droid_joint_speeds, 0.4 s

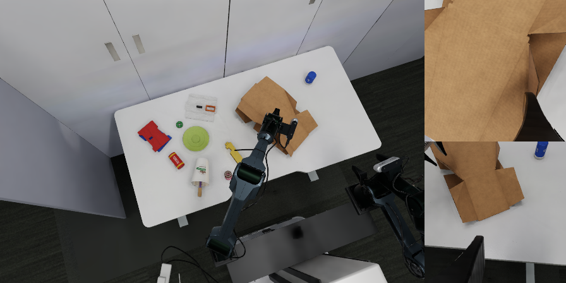R joints 4 -3 -25 2 70 -2, 94 -292 346, 77 9 -64, 12 -99 0, 100. L joints -44 134 -106 -2 48 87, 378 -69 173, 17 -26 -95, -75 59 -29, 31. Camera 48 321 1455, 26 -9 -96, -32 -95 0

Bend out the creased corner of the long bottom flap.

[0.00, 0.00, 0.00, 0.00, 0.00, 0.00, 0.00, 0.00, 0.09, -0.04, 0.00, -0.04, 0.00, 0.70]
